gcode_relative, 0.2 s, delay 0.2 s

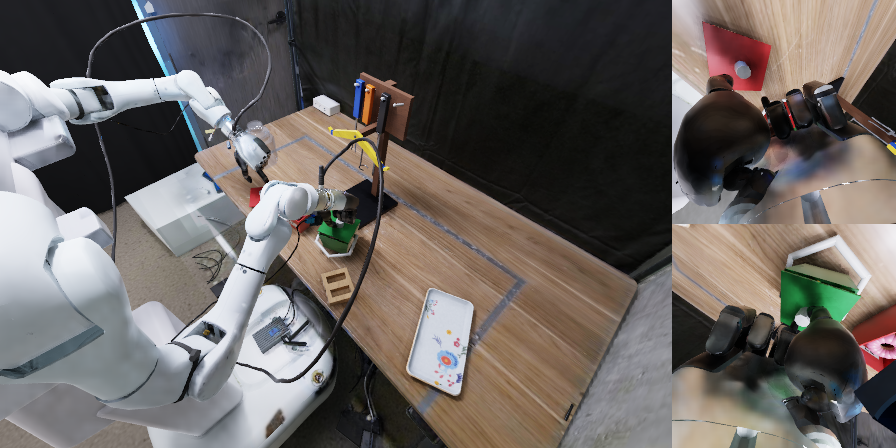R 502 -69 100, 10 -8 -99, -99 7 -10, 23, tips -22 -144 243, -21 -179 243, -5 -142 145, 21 -138 143, 37 -147 131. L 413 275 85, 8 5 -100, 53 -85 0, 53, tips -48 136 233, -48 201 231, -20 154 132, 0 155 130, 15 166 116. Camera 142 -497 750, 40 50 -76, 77 -64 -1

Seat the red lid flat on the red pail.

T1 G91 G1 X-0.2 Y0.9 Z-3.9 A-1.1 B-3.1 C-0.1 S0.0
T2 G91 G1 X0.0 Y0.0 Z0.0 A0.0 B0.0 C0.0 S51.7
